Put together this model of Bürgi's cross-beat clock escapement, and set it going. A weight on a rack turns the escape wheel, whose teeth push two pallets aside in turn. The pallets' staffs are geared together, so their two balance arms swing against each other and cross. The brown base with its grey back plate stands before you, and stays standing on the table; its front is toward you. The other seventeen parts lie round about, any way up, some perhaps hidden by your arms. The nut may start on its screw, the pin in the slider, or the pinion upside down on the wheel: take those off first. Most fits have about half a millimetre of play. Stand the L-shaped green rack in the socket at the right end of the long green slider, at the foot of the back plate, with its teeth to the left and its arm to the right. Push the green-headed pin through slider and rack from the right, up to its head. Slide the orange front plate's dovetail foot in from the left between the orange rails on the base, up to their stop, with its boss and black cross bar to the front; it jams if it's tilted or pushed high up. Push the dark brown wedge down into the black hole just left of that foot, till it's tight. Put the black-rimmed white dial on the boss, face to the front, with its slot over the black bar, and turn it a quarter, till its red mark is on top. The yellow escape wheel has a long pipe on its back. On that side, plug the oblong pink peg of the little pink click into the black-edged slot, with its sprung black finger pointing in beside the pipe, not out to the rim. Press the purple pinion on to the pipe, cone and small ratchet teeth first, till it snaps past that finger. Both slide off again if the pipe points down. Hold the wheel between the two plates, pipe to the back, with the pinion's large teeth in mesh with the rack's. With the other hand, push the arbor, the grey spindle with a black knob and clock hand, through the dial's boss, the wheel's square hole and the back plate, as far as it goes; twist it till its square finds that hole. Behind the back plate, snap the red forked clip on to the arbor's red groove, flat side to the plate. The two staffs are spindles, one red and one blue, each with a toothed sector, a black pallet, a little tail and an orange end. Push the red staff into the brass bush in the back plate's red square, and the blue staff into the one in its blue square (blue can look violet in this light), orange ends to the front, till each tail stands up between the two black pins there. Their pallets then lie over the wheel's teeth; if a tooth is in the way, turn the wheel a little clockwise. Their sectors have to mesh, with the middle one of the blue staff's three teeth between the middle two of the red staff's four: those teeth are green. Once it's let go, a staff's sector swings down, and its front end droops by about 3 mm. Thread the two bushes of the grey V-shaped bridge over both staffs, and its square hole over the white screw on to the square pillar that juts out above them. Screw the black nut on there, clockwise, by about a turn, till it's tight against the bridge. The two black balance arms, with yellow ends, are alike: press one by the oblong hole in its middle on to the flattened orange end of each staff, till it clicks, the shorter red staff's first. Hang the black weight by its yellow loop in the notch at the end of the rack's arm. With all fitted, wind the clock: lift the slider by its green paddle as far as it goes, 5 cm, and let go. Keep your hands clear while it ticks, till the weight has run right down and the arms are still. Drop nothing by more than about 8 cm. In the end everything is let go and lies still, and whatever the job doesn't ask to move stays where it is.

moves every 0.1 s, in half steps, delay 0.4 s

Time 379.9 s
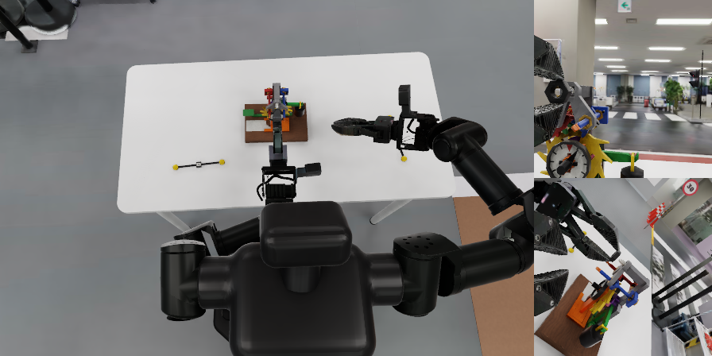C572 R546752371410536526543559568017e638705281 L504760388498501600503600500025e447759275

L501502502
L501502504
L501502504
L501500504
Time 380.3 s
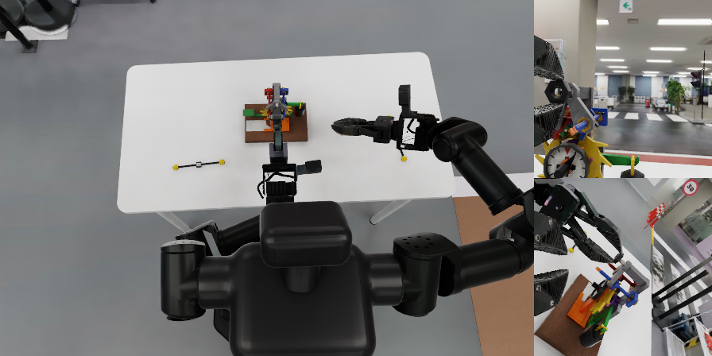C572 R546752371410536526543559568017e638705281 L504760389497500600503600500025e448759275

L501500504
L501500504
L501498504
hold
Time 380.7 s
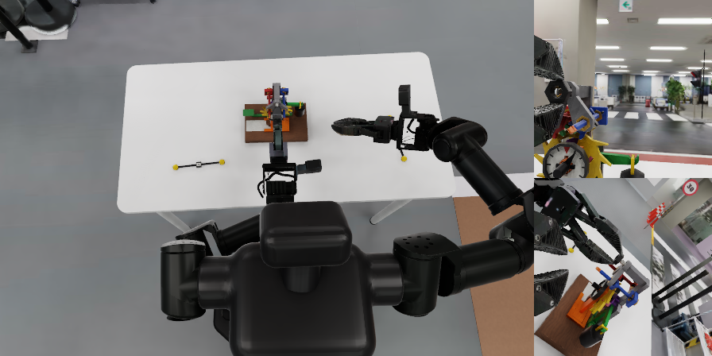C572 R546752371410536526543559568017e638705281 L504760390497501600503600499025e449759275

hold
hold
hold
hold
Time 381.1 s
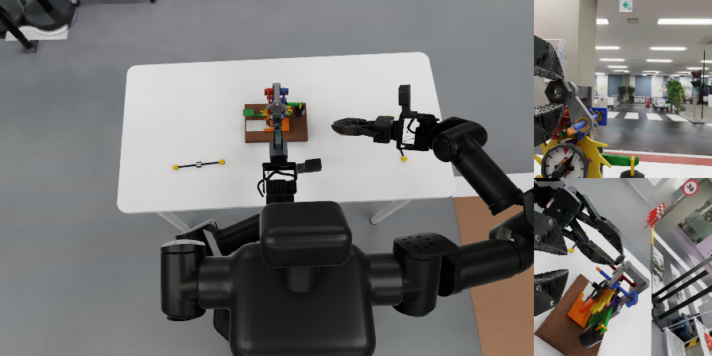C572 R546752371410536526543559568017e638705281 L504760391497500600503600500025e449758276

hold
L500500503
L499500506
L499500506
L499498506
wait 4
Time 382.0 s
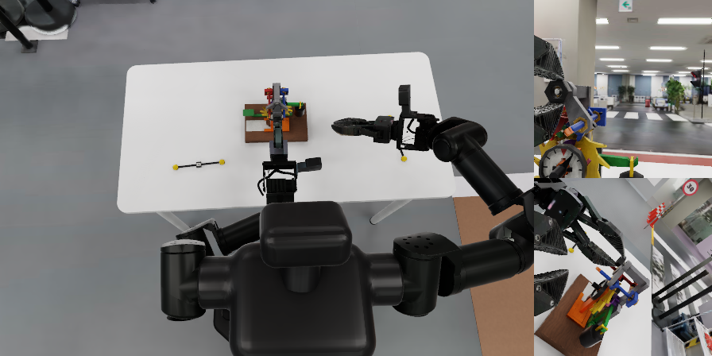C572 R546752371410536526543559568017e638705281 L504760392497501600503600500025e449758276

L500500503
L501500504
hold
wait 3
L500500503
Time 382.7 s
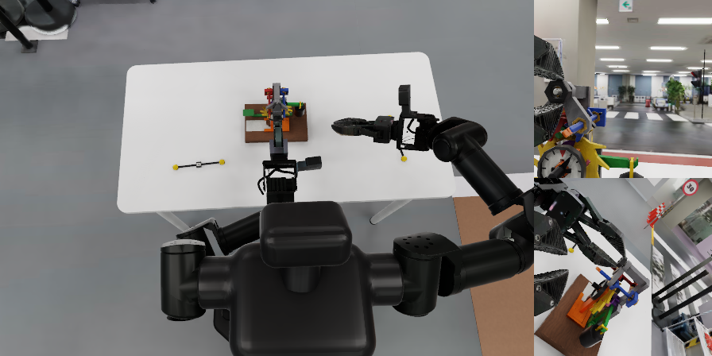C572 R546752371410536526543559568017e638705281 L504760392497501600503600500025e449758276

L501500504
L501500504
hold
hold
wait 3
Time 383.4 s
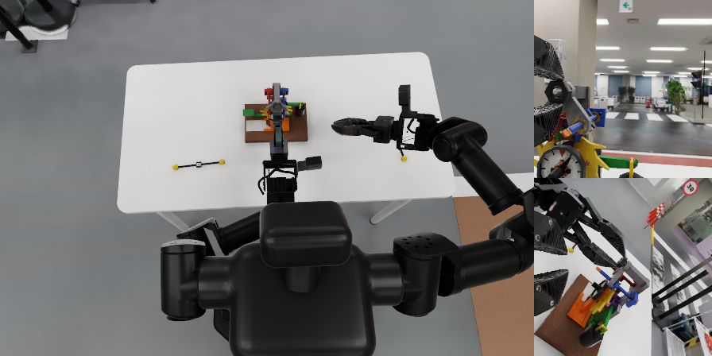C572 R546752371410536526543559568017e638705281 L504760392497500600503600500025e449758278

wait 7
L500500503499500518490
L501500504498500537490
L501500504498502562490
L501498504499502580490
L501498504500502584490
L499500506498502585490
L499500506498502585490
L501498504497502584490e451470526
